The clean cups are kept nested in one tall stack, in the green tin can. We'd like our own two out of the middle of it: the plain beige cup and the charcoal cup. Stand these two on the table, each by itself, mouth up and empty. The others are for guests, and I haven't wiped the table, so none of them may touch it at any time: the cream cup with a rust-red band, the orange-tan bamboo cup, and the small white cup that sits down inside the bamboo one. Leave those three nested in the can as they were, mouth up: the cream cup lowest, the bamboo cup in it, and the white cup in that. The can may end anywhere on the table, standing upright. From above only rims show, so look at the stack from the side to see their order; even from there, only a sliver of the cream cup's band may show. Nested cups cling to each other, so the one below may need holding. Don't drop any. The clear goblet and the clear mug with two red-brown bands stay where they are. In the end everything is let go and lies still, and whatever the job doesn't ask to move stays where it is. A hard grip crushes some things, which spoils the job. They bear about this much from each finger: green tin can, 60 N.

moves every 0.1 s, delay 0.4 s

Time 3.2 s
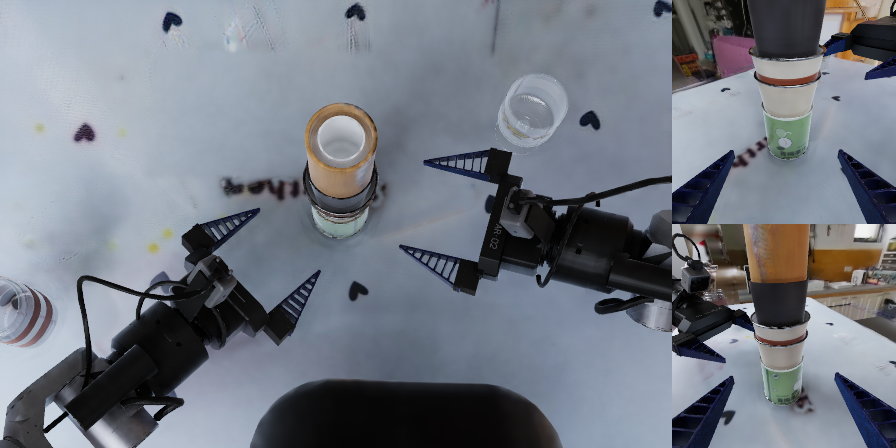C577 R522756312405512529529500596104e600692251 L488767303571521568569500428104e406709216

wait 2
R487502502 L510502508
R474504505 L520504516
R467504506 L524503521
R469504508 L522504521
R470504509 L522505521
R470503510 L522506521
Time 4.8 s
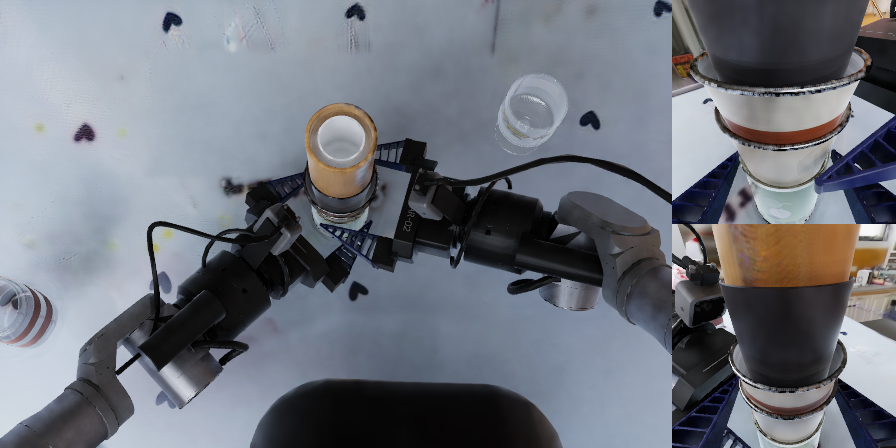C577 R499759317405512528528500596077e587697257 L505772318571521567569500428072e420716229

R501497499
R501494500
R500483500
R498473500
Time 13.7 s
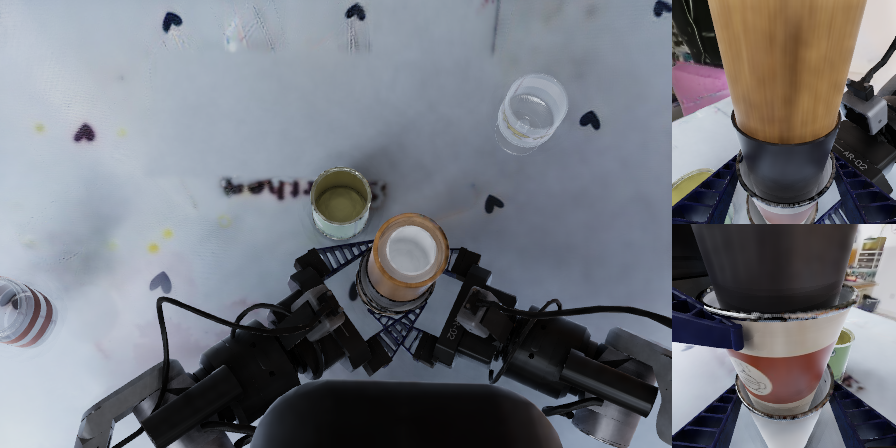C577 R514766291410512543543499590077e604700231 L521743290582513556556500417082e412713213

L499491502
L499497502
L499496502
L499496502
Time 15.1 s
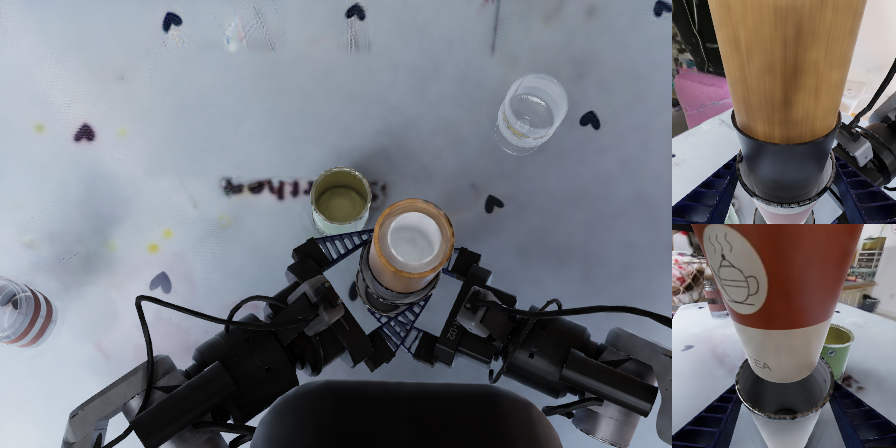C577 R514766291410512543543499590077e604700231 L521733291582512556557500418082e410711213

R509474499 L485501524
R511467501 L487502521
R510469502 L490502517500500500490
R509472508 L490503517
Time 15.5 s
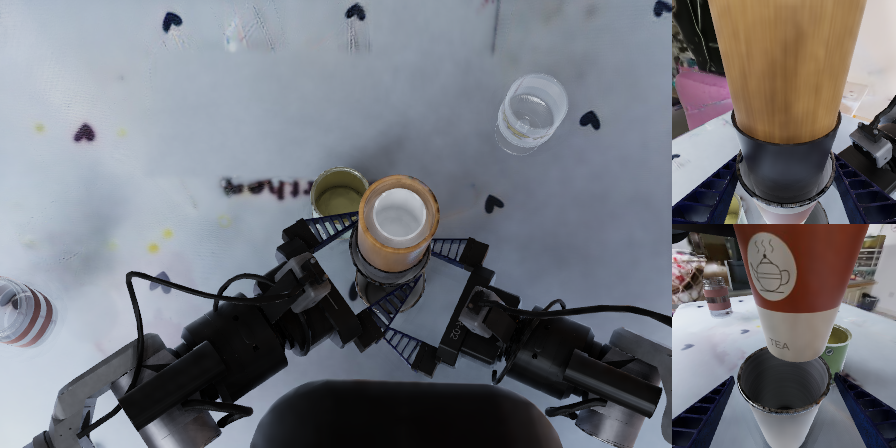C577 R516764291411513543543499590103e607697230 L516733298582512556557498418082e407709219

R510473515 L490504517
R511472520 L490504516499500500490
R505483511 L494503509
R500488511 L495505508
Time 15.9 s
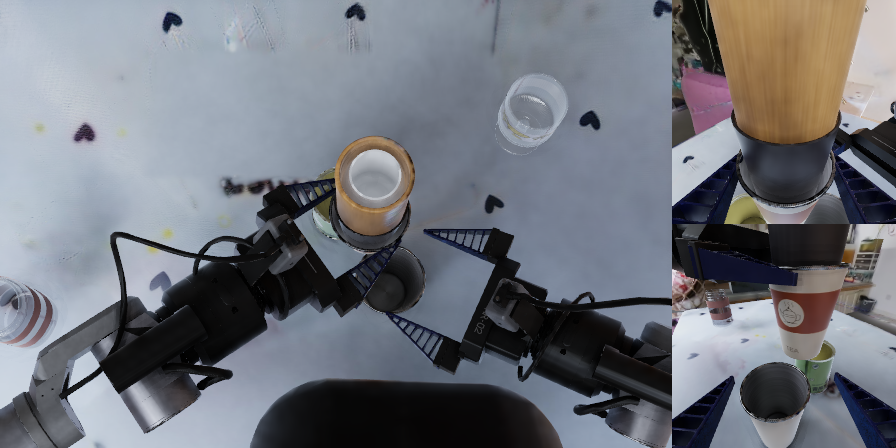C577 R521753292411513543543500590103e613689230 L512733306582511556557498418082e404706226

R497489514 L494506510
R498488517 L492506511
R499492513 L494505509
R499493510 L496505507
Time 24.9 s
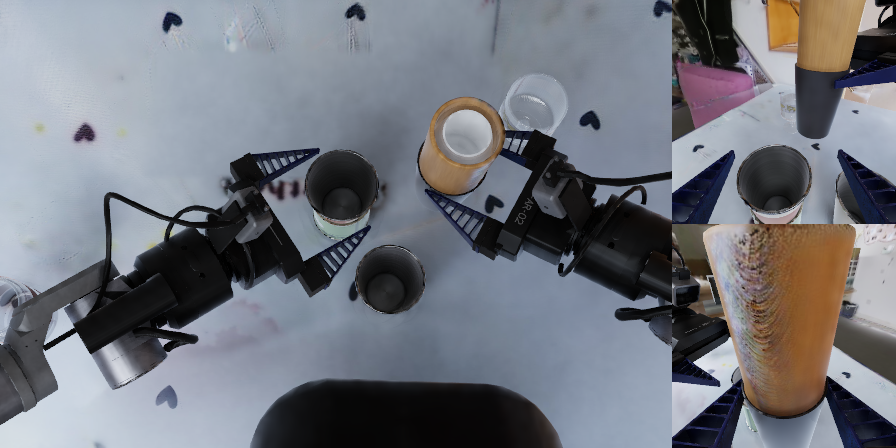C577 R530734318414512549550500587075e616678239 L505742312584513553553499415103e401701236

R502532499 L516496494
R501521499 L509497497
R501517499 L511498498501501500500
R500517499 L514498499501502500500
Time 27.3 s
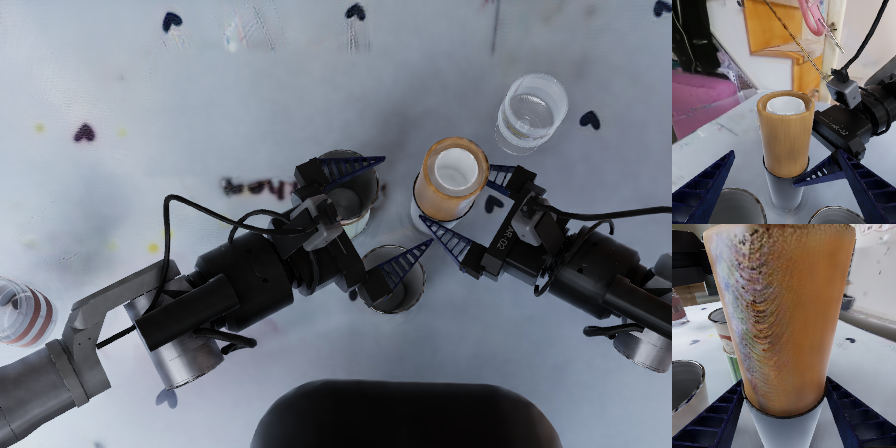C577 R530762317415512552552501585075e602696242 L522740309587513548548501412103e411707241

L512503507
L523506513
L527507516
L525507516
L515504510
L510503507
L511504508
L508502506500500500460
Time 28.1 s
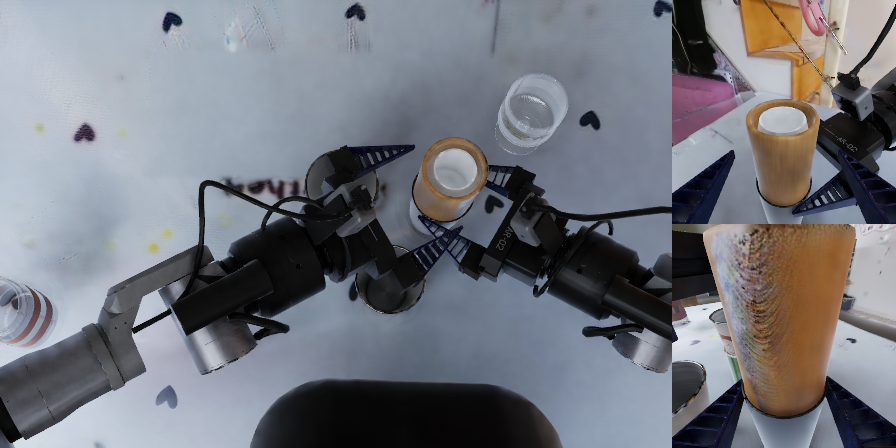C577 R530762317415512552552501585075e602696242 L534742315587512548548501412103e419710245

L501502502499500500460
L499502501499500500466
L499501500500500500485
L499501500500500500487
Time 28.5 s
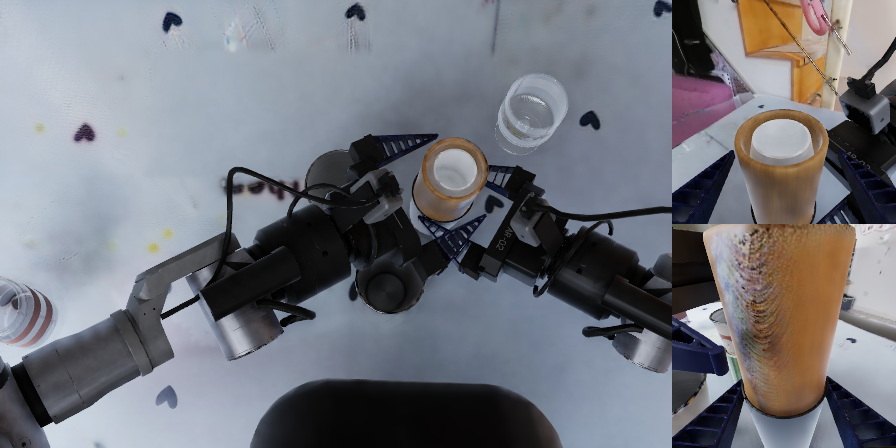C577 R530762317415512552552501585075e602696242 L537742317587512548548501412089e423710247

L499501500500500500487
L500501500500500500487
L500497500
L500494500
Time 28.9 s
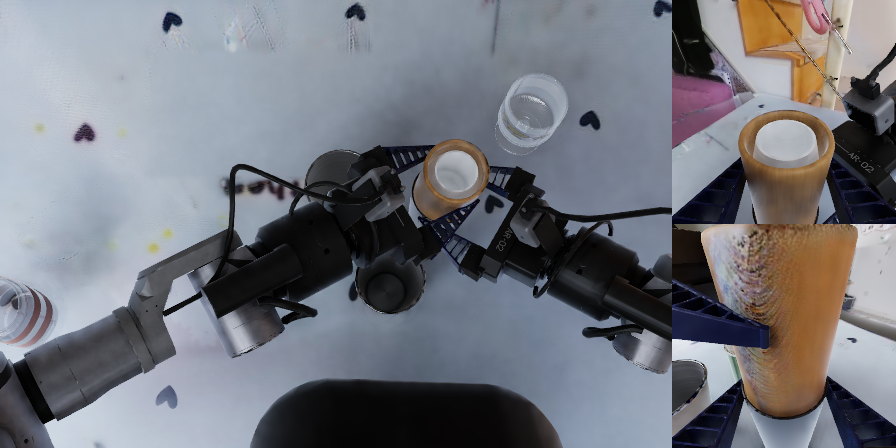C577 R530762317415512551552501585075e602696242 L537743317587512548548501412069e423710248

L500487500
L501481500
R502503501 L502477500
L502479500
L501486501
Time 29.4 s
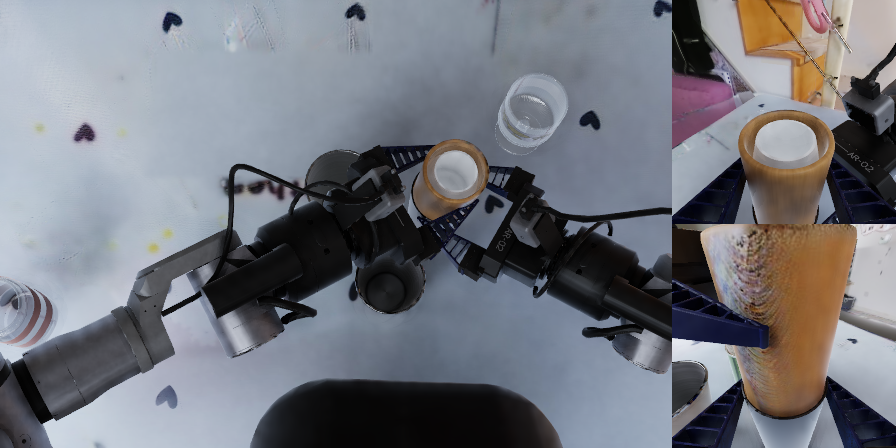C577 R529761317415511551552501586075e602696242 L537742317587514548548502412069e423710248

R498500499 L500492502
R499500499 L500496502
L501496501
L501496501
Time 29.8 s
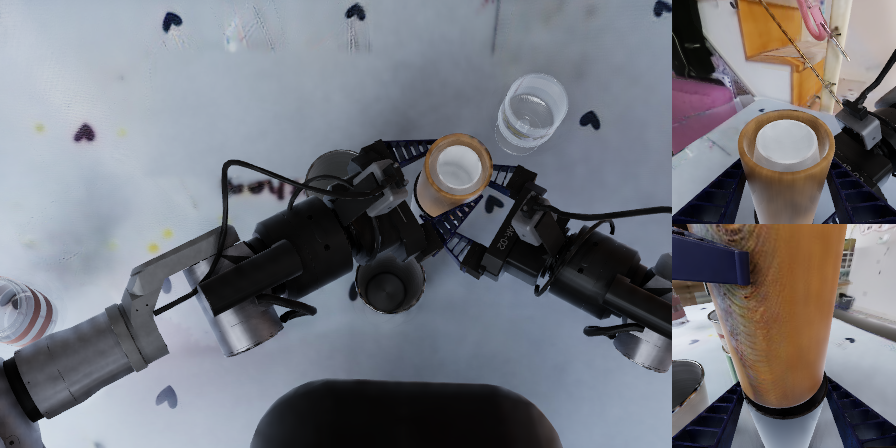C577 R530762318415512552552500585075e602696242 L537735316587513547548501412069e421709248

L501496501
L500497501
L500498501
hold
hold
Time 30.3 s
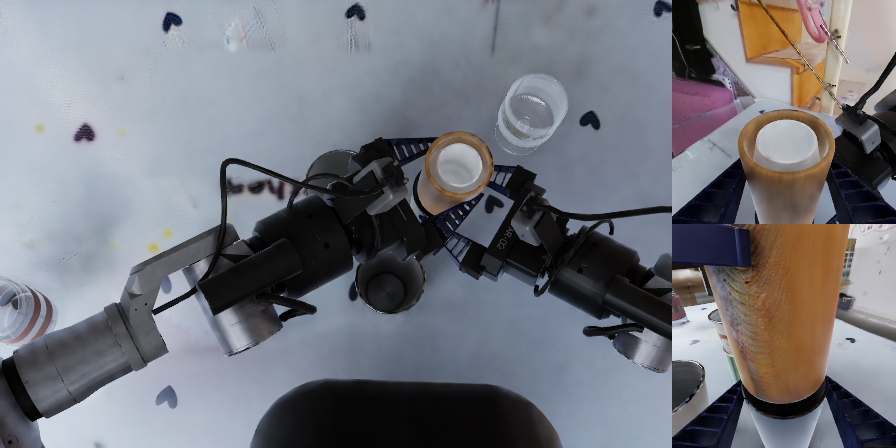C577 R530762318415512552552501585075e602696242 L537735317587513548548501412069e421709248

hold
hold
R500500500500500500529 L496494500
R500500500500500500529 L492487500499500499490
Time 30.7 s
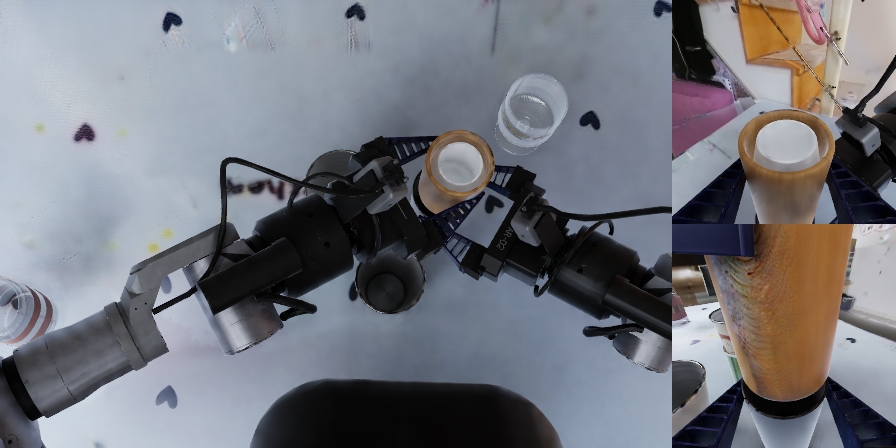C577 R530762317415512552552501585075e602696242 L537734317587513548548501412069e420709248

R503492498500500500521 L480486500
R507484495 L470489500499500499490
R508487497 L477493500
R507487496 L477496498499500499490
R508483495 L470498498498500499490
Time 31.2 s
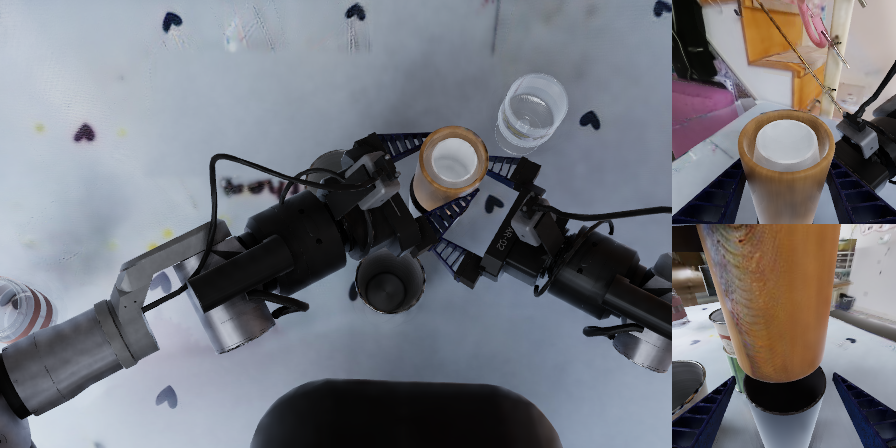C577 R530760317415512551552501586103e604695241 L533730317587512547548499412069e416706248

R508486497 L475502498
R505488497 L481501497
R506488496 L480501497
R507489497 L480503499
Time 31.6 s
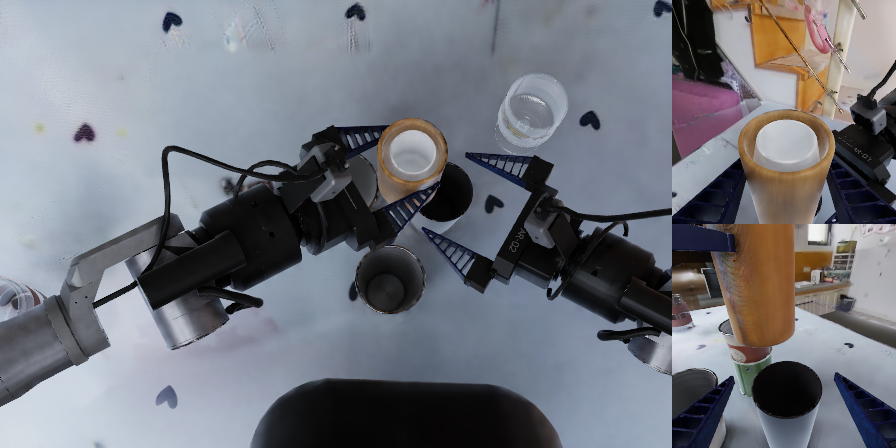C577 R533754315415512551552501585103e609691239 L520728318587512548549497413069e407700248

R505491498 L485502498499501500490
R504495499 L492502498
R504495499 L494502499
R505494498 L495502499
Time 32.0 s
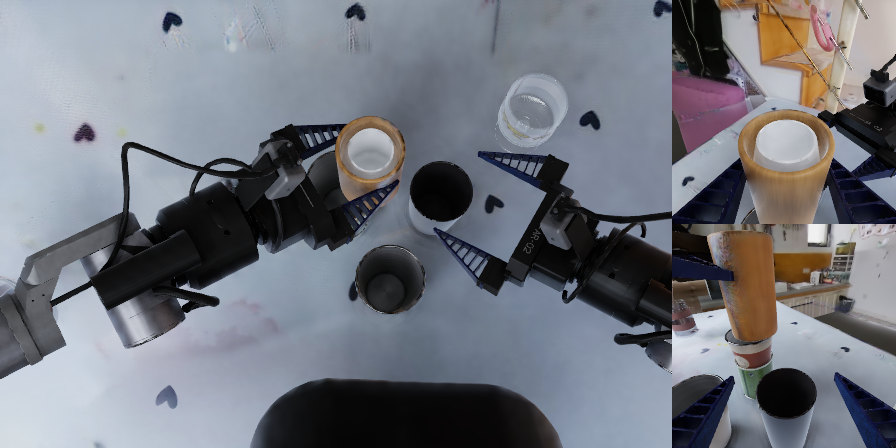C577 R535749314415512551552501586103e612686237 L512728318587512548548497413069e401695247

R505493498 L495502499
R504495498 L496502499
R503495499 L496502499
R503495499 L496502499
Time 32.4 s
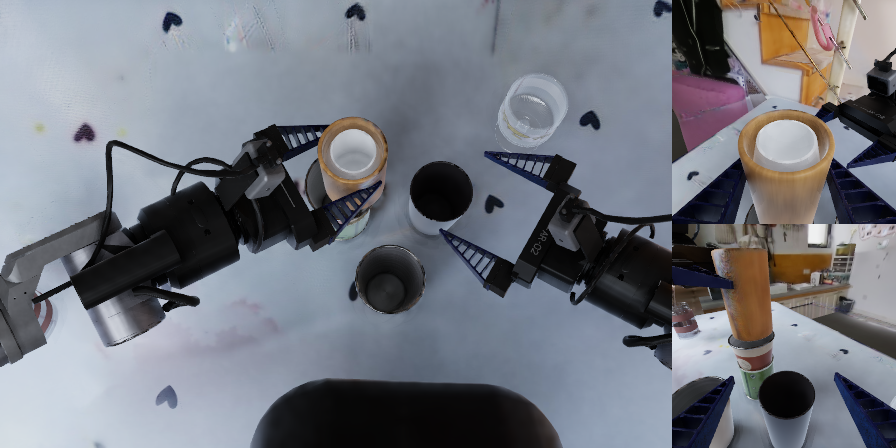C577 R537746313415512551552501586103e614684236 L509728318587512547548497412069e398692247

R504495499 L496502499
R504496499 L496502499
R502498500 L498502499
L499502499
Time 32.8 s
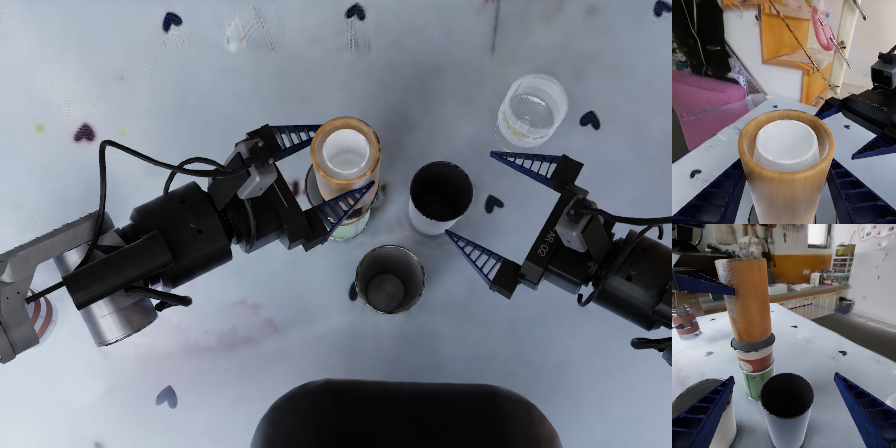C577 R538744312415512551552501586103e616681235 L507728318587512547548497412069e397691247

L500502499
L500502499
L500502499
L500502499
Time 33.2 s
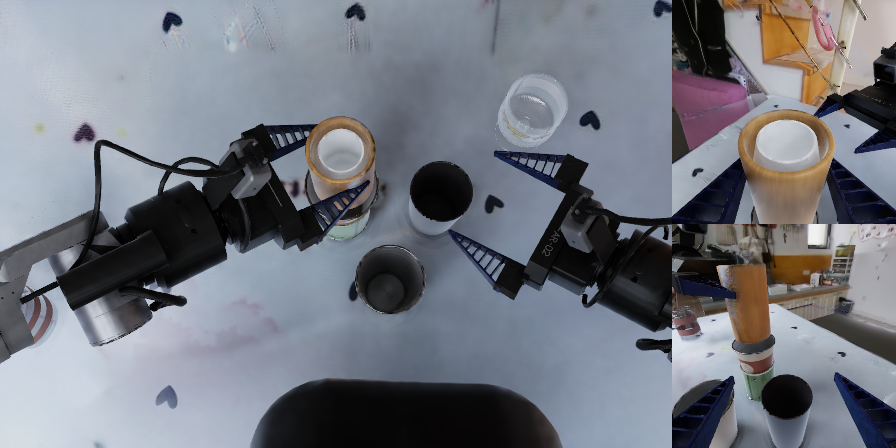C577 R538743312415512551552500586103e617680235 L506728318587512547548497412069e397691247

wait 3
L501507500500499501490
L502513499501500503490
L501515500
L500514501
L500509500
L500507500
L501507500
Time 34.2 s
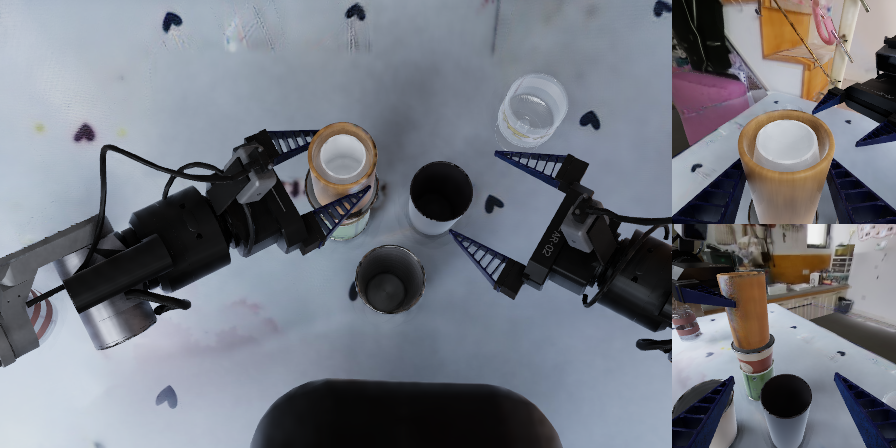C577 R538743312415512552552501585103e617680235 L507732318587514547548498412069e398692247

L501508499
L500506499
L500504499
L500505500
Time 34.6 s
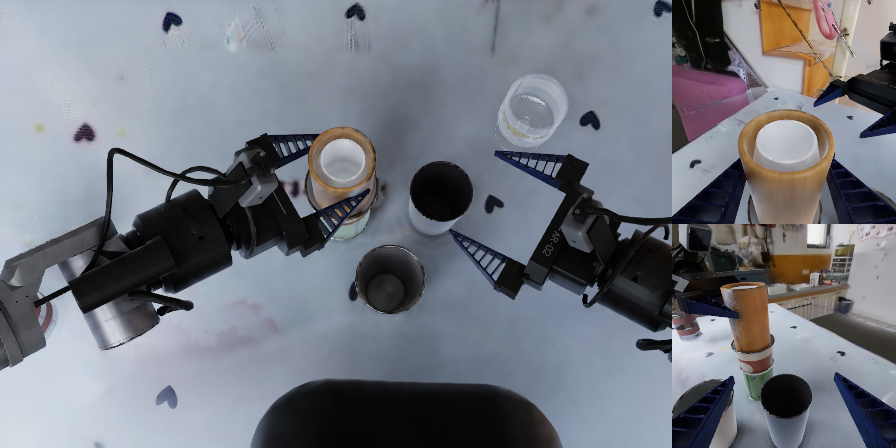C577 R538743312415512552552501585103e617680235 L507736318587514547548498412069e399693247

L501505500
L501506500
L501502500
hold
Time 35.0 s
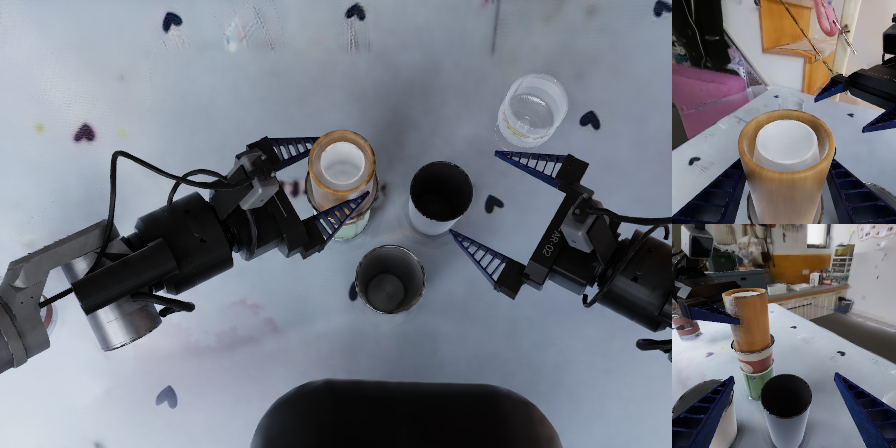C577 R538743312415512552552501585103e617680235 L507738318587514547548498412069e400694247

L500502499
L500502499
L500502499
hold
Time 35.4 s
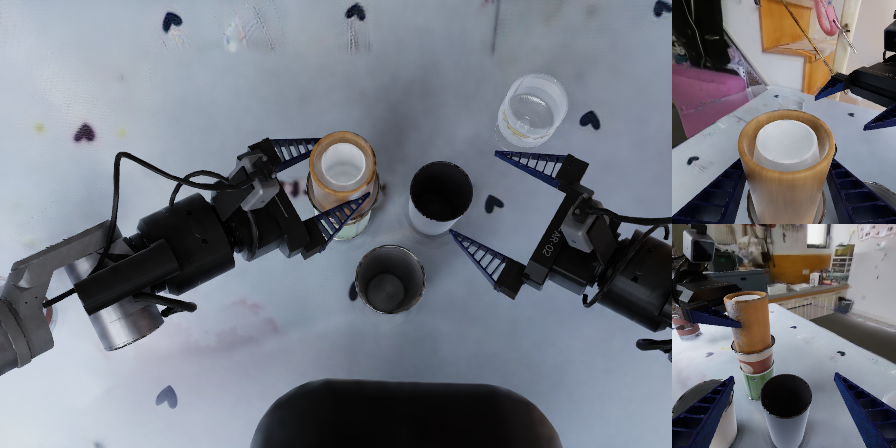C577 R538743312415512552552501585103e617680235 L507739318587514547548498412069e401695247

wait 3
L499501499500500500535
L499501499500499500535
L500499500500499500525
L501496501500500499507
L501497502
hold
hold
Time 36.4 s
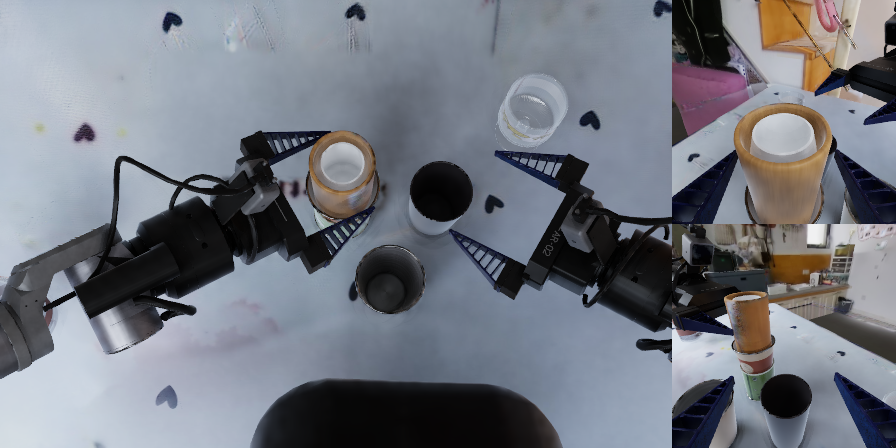C577 R538743312415512552552501585103e617680235 L507741317587515548548499412102e401695247

L493494496
L486488492
L480482489
L478479487
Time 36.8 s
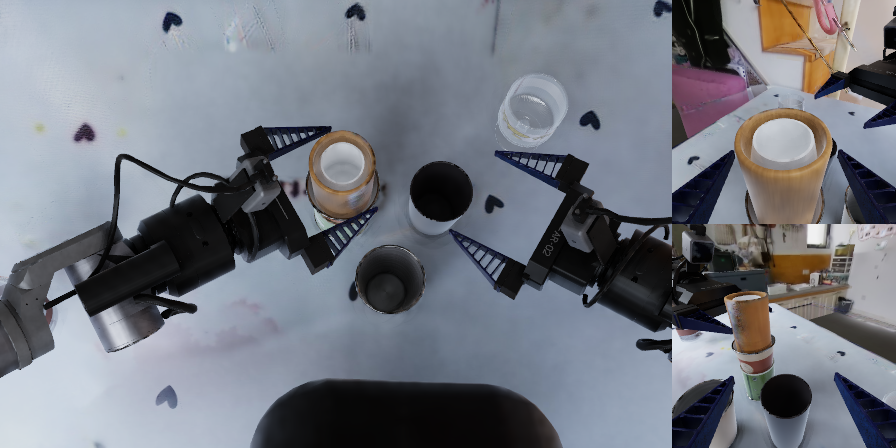C577 R538743312415512552552501585103e617680235 L507740318587514547548499412103e400694246

L477478486
L478477485
L480479487
L482482489
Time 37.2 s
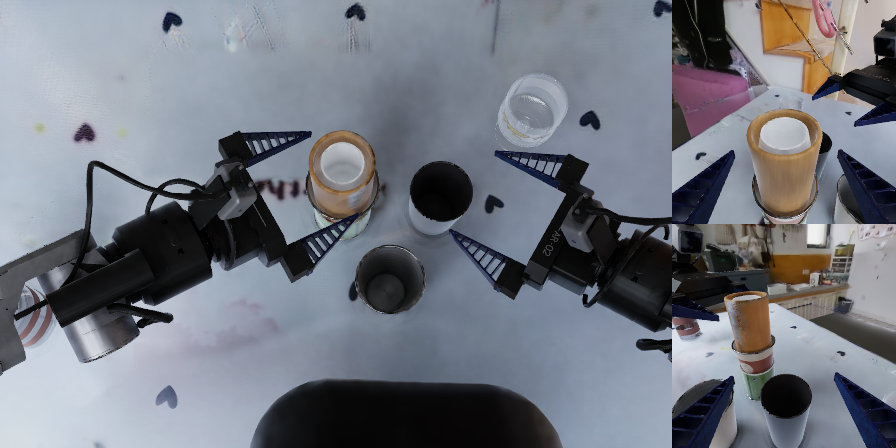C577 R538743312415512552552501585103e617680235 L498733313587515548548499412103e393688242

L490490494
L498497498
L501498499
L501498500
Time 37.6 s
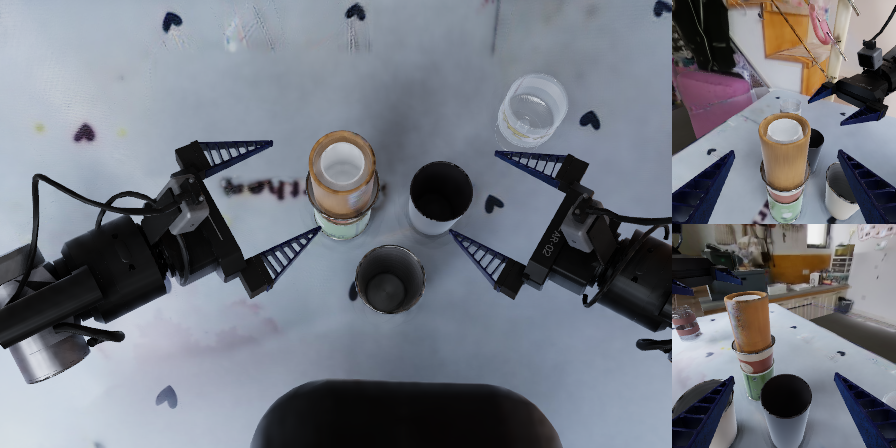C577 R538743312415512552552501585103e617680235 L490726309587514548548498412103e387681237

hold
hold
hold
hold
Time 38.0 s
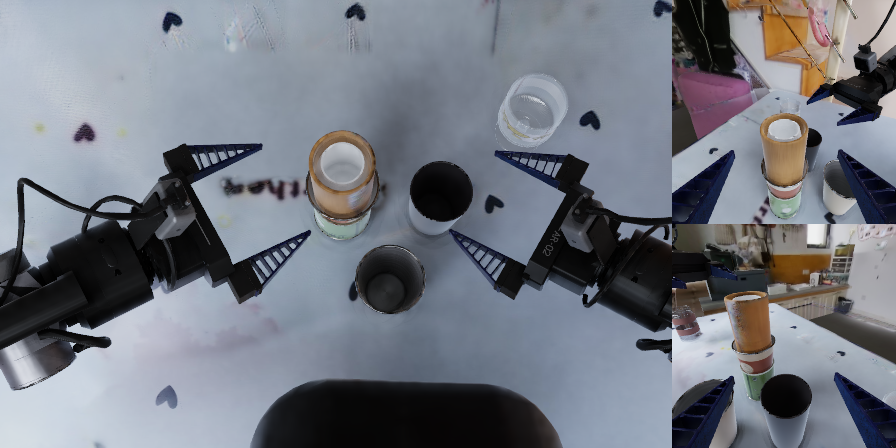C577 R538743312415512552552501585103e617680235 L489725308587514547548498412103e385678236

hold
hold
hold
hold
